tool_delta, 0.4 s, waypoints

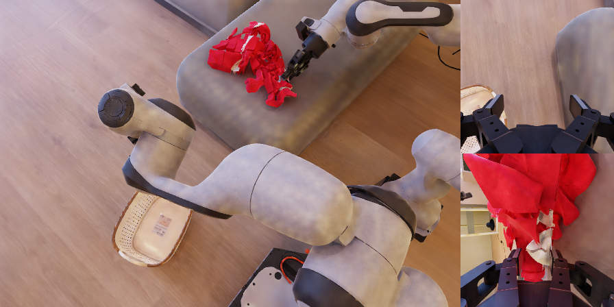R 194 795 650, -65 51 -56, 36 86 37, 33. L -207 730 417, -2 91 41, 74 -26 61, 85. Camera 1200, 0 91 41, 100 0 0

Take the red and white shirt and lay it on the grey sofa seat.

R504501503501502497548 L500500500500500501501
